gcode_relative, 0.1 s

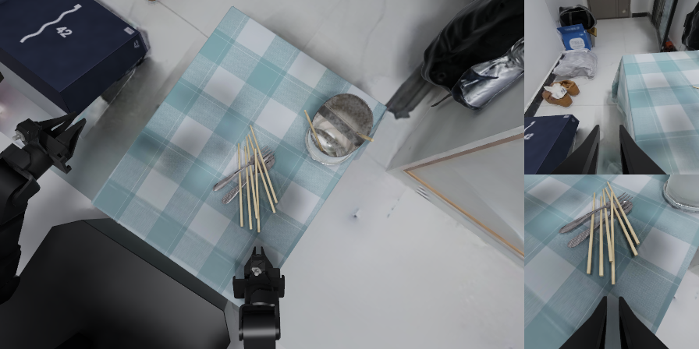R 403 -224 82, 62 41 -67, 55 -84 0, 11. L 442 220 182, 93 -3 -38, -6 -100 -6, 19. Camera 486 -180 936, 8 5 -100, 53 -85 0

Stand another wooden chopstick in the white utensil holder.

T1 G91 G1 X-0.9 Y0.8 Z-1.6 A0.0 B0.0 C0.0 S10.8
T2 G91 G1 X0.0 Y0.7 Z-1.5 A-0.4 B0.1 C0.4 S19.5
